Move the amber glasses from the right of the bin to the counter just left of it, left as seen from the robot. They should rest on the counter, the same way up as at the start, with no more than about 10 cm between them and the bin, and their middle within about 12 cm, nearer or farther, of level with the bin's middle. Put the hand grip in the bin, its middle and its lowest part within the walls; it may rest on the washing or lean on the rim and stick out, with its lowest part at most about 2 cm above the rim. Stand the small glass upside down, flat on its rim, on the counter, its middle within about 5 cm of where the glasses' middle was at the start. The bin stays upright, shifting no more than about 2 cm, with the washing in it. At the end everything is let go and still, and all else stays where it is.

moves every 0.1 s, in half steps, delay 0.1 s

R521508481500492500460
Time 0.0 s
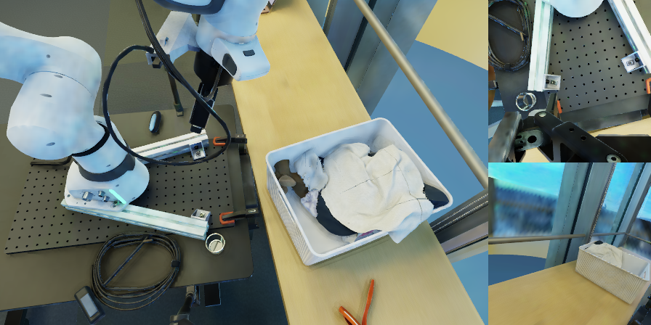C559 R474621351467594492510512599087e383523346

R544514461503484501460
R554518451503482501460
R565520439504478502471
R573520433504476502480
R578520430504474502491
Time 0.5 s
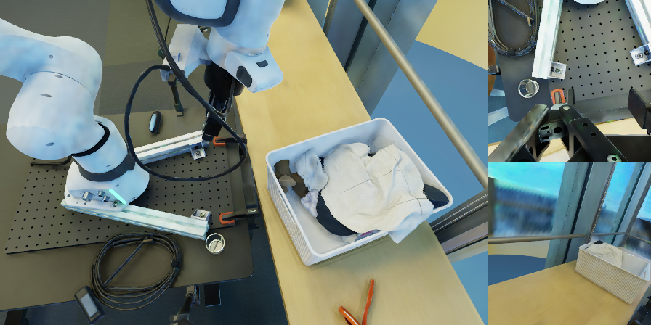C559 R481624344469594490501511599047e389521346

R582522428504474502500
R582522428504472502500
R582522428504472502500
R582522428502472503500
R583522427501472502500
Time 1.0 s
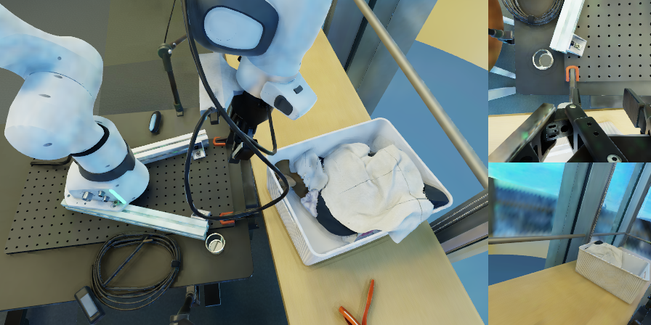C559 R494628332471595488485508599047e404517345

R583522427501472502500
R583524427503472501500
R582524425504472502500
R582524425504472502500
R582524425501472502500
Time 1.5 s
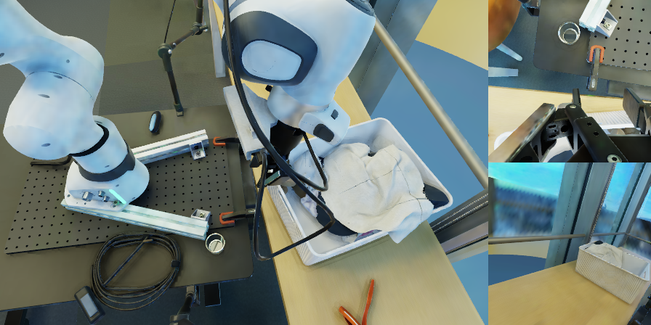C559 R509633319473595485468505595047e420517344

R584524424501472502500
R582524425501472502500
R584524424503472501500
R584524424503472501500
R584524424503472501500
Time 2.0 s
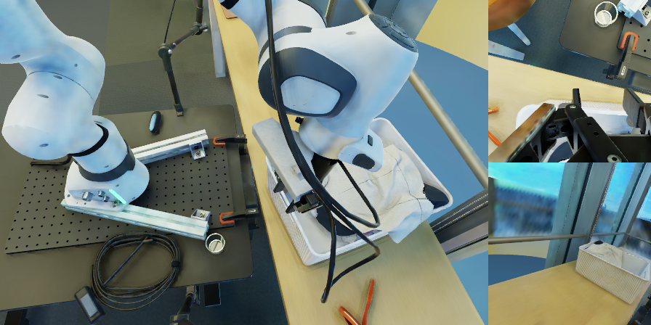C559 R521637309476596484455504589047e433519342

R584524424501472502500
R584524424501472502500
R585524426503472501500
R585528426503472501500
R584532428503472501500
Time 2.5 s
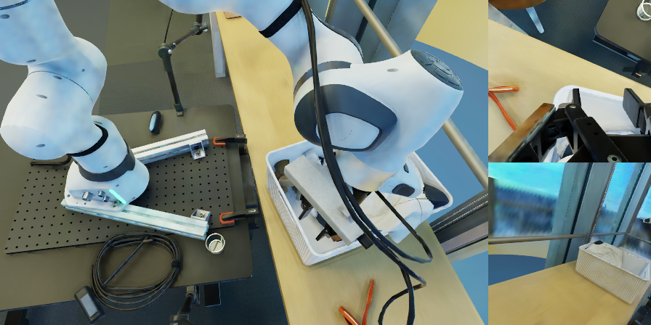C559 R534642296478596481441502580047e446523340

R583534434504474499500
R584540438506476501500
R584546443506476501500
R582548447504478499500
R583556451506478498500
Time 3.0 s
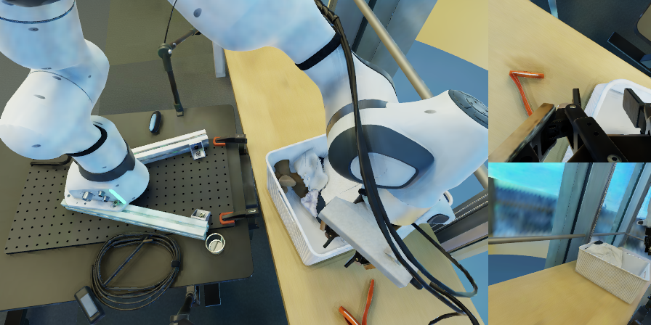C559 R546648285480596479429501571047e459531336

R582562457506478498500
R580562461506480498500
R579568463505482497500
R580570465505482497500
R578572466505482497500
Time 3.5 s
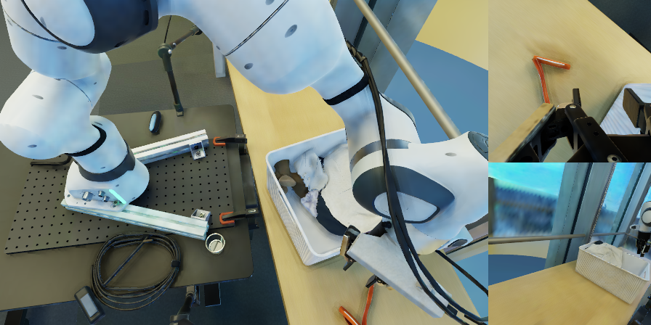C559 R558660278483596478422500562047e470541332

R577570467505482497500
R572564471505484497500
R564556476505486497500
R556546479505490497500
R549536484505490497500
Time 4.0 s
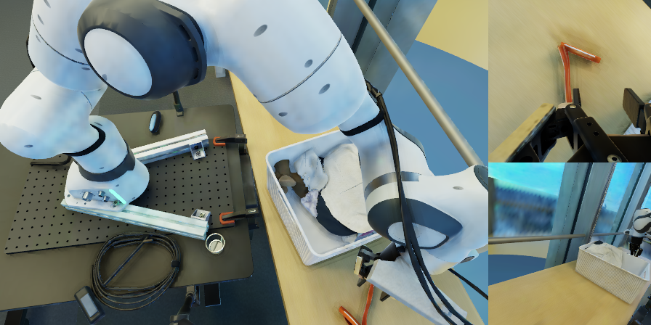C559 R567671273485596478417500555047e479551329

R540526487505492497500
R534520489505494497500
R529516493503494498500
R527516494503494498500
R525516495503494498500
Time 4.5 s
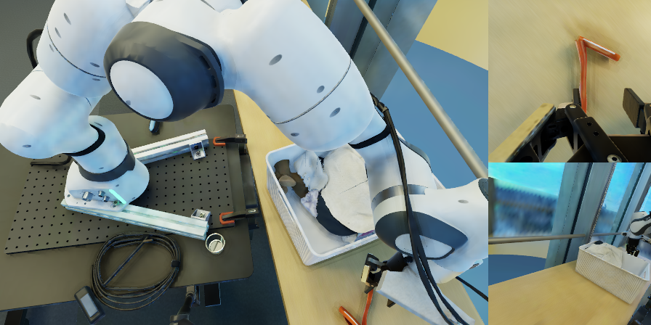C559 R571675271486596478415500552047e482557327

R523516494503494498500
R522516493505496497500
R518512495505496497500
R515508497
R513504498
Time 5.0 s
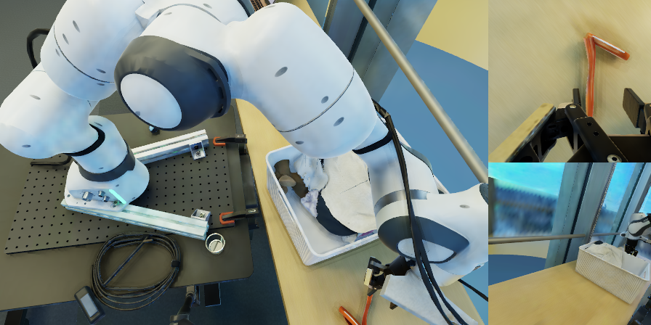C559 R573677270487597477414500551047e483560326

R512502499
R511502502
R510502500
R508502502
R510502500
R508502502
R508502502
R508502502
R508502502
R508502502
R507502500
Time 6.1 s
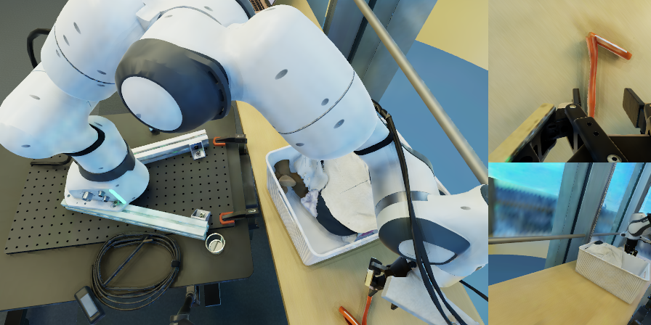C559 R574677270488597479414500550047e483560325

R507502500
R504502499
R503502501
hold
hold
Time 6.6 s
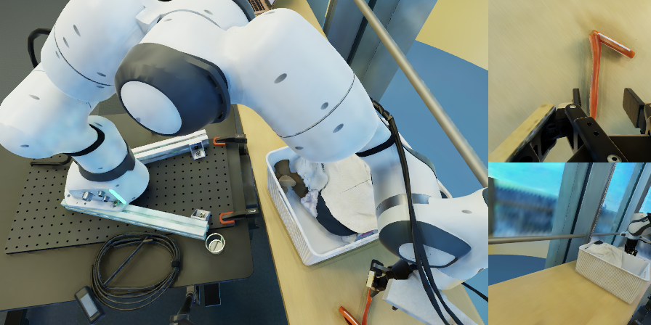C559 R575678270488597479413500550047e484562324

hold
R496530498
R492560491
R489572491
R485588486
R485592486
R488578486
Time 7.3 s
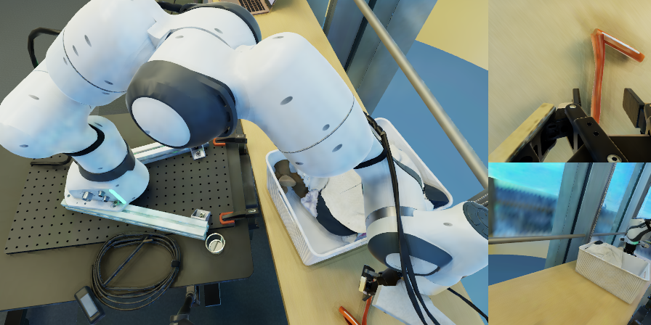C559 R572692268488597480413500550047e486567323

R493558490
R499538491
R503518493
R503504498
R503498498
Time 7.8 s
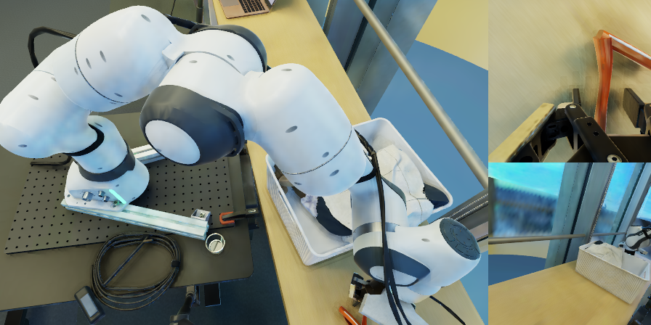C559 R571699267488597480413500550047e487571322

hold
hold
hold
hold
hold
R498500501498500501460
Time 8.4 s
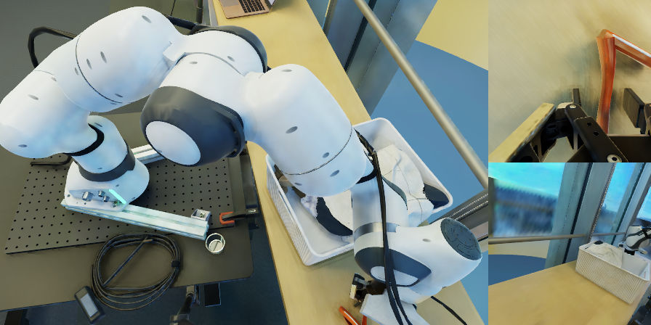C559 R572698267489597480413500550047e487571322

R498500501498500501460
R497500499498500501460
R497500499498500501466
R497498499498500501476
R497498499498500501486
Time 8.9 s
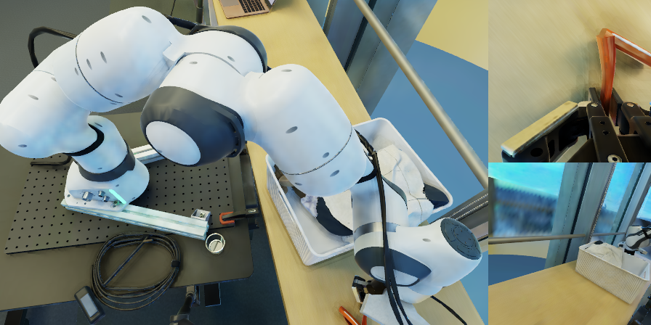C559 R572698267489597480413500550010e487571322

R497498499498500501491
R497498499498500501491
R497498499498500501491
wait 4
R497460499
R497420499
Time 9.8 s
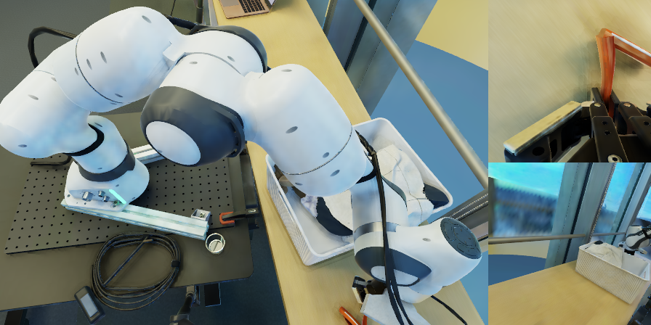C559 R572697267489597479413501549010e486569322

R496382501
R491358504
R483376507
R476408511
R473452514503498505491
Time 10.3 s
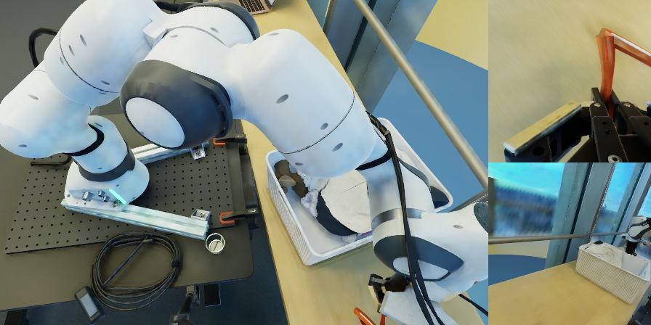C559 R575678265490597478414503550010e484563323

R473482514503498505491
R475496512503498505491
R476498511503498505491
R481496511
R482494510
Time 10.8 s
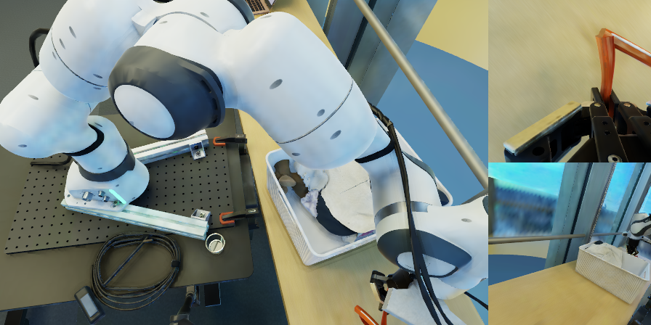C559 R574677266489597478414502551010e483560323

R484492508
R484492508
R484492508
R484492508
R484492508
R484492508
R488492508
R492494506
R495496503
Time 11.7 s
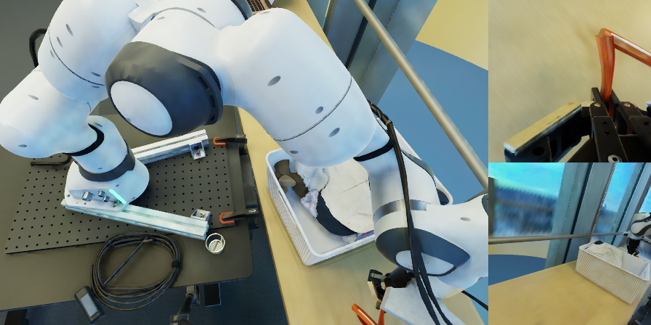C559 R572676267488597479414501550010e482559323

R495498503
R497498502
hold
hold
hold
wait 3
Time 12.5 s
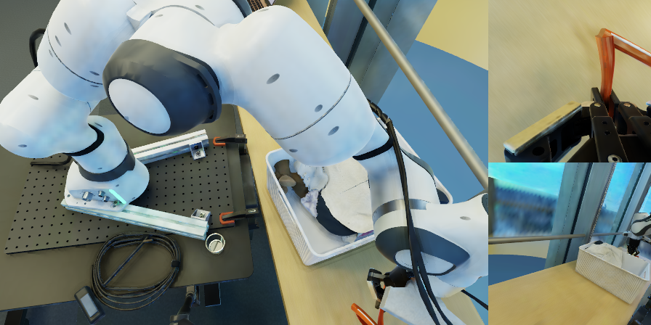C559 R572676267488597479413500550010e481558324

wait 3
R501470523504500499491
R503440547509502499491
R505408572512502499491
R503386587515504497491
R502378593515504497491
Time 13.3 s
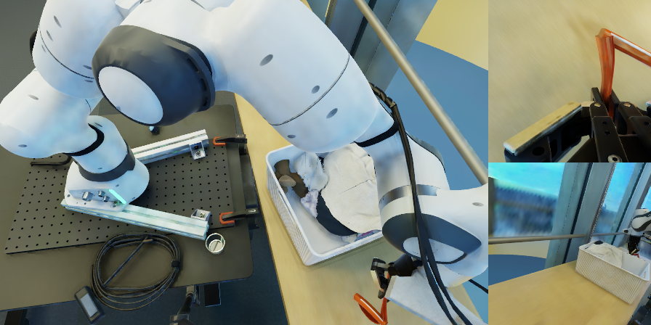C559 R573666274488598483413498550010e479553326

R498378593515506497491
R497384592515506497491
R496390590515506497491
R490404599515506497491
R483416611513506498491
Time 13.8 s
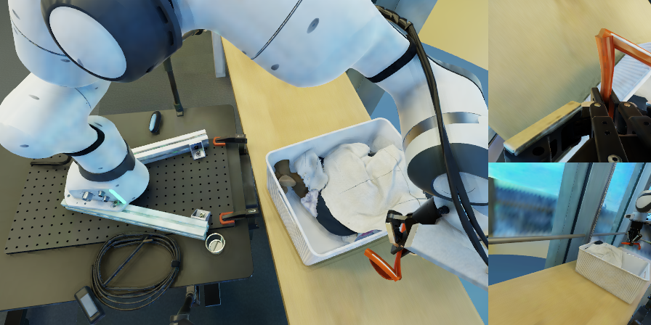C559 R573641294489599493413494549010e470541331

R475446609509504499491
R470470605506502498491
R466488593
R462504586502502499491
R463512581501500497491
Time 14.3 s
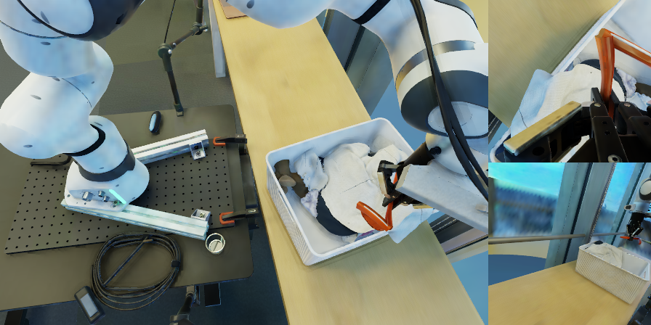C559 R567634312487599497412490546010e463534336

R466518578500500493491
R467520580499500491491
R468518582499500491491
R467516580497498492491
R470514581497498492491
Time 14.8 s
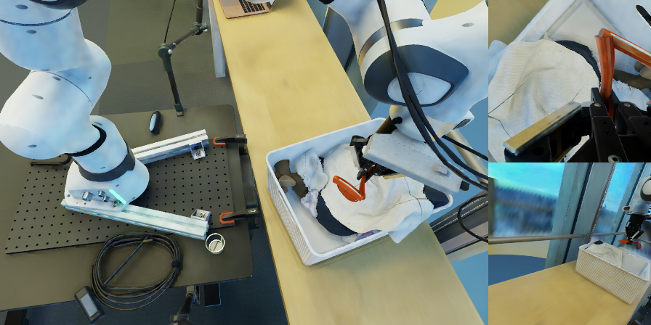C559 R558638330487599497409489541010e456528342

R472514580496498491491
R472514577496498491491
R474514576496498491491
R474514576496498491491
R476512575496498491491
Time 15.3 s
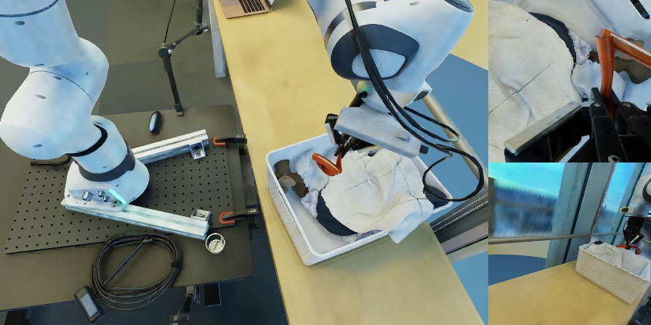C559 R550641347487599496407489536010e450525346

R477512576496498491491
R478512575496498491491
R481512576496498491491
R481512576498498489491
R481512578498498489491
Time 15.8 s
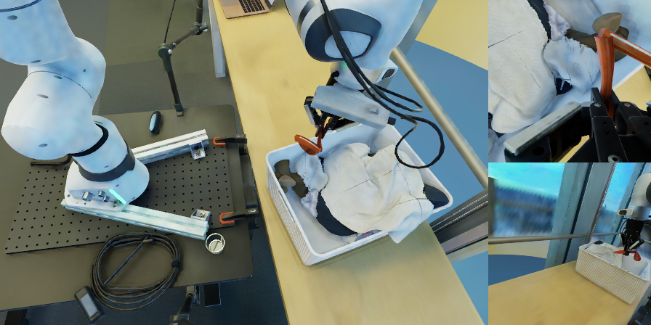C559 R543644361487599495405490531010e446523349

R482512577498498489491
R485516581498496489491
R489520580498494489491
R494524577498492489491
R508538572495486489491
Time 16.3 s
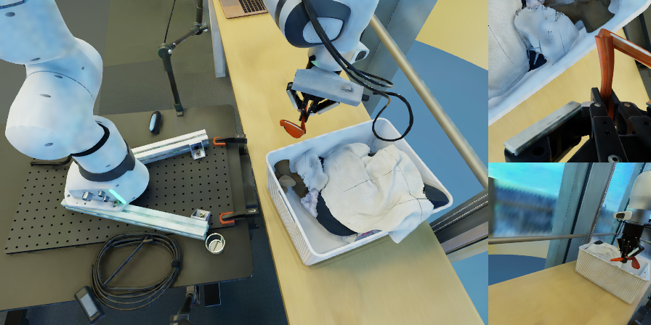C559 R534649378489599492403491523010e445523353

R518550570494482487491
R528558563495480489491
R541574554495476489491
R555586545493472490491
R562582538494474492491
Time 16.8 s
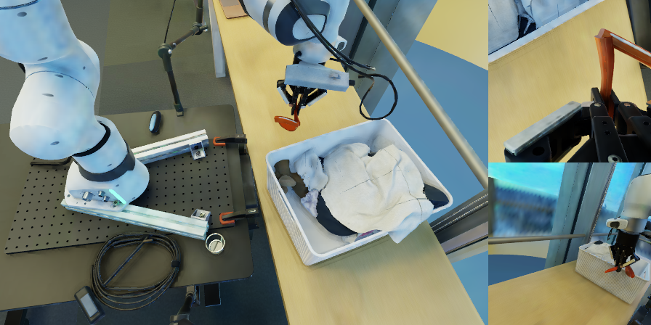C559 R534659387494599485400495504010e450525356

R570586535496472491491
R580588535496470491491
R585592532496468491491
R586596531494466492491
R586600531494464492491
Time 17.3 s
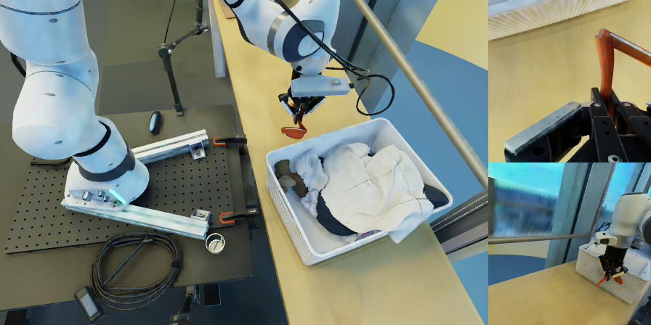C559 R540673390501598479402497483010e461533359

R583602530494466492491
R580598528497470492491
R569576523498478494491
R560568520500486493491
R552558516501492494491
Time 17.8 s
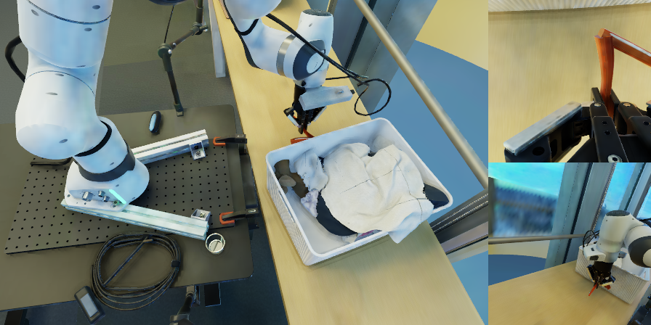C559 R545686392505597477405497468010e470541362

R548554513503496493491
R542550512503498493491
R541544511503498493491
R539540512503500493491
R539536512503500493491
